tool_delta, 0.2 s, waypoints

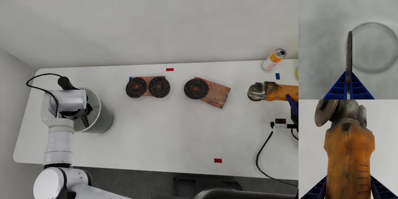R 427 699 231, -57 -35 74, -47 -60 -65, 64. L -448 758 186, -34 94 7, 88 29 38, 6. Camera 924, -15 94 31, 99 16 0

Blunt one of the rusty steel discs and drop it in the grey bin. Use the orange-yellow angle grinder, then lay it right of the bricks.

R497505499499498501459 L500503516500500500532
